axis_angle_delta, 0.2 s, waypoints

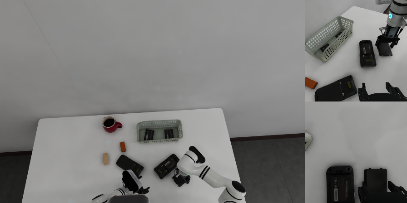R 285 -187 25, -3 -3 -100, -81 -58 4, 61. L 243 26 101, 34 -46 -82, -81 -59 0, 61. Camera 71 -19 1275, 49 -1 -87, -3 -100 0

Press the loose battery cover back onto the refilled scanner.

right position: 0.0 0.3 -0.4; rotation: -0.22 0.96 0.16 1.4; gripper: 6.2
left position: 0.0 0.0 0.0; gripper: 6.2
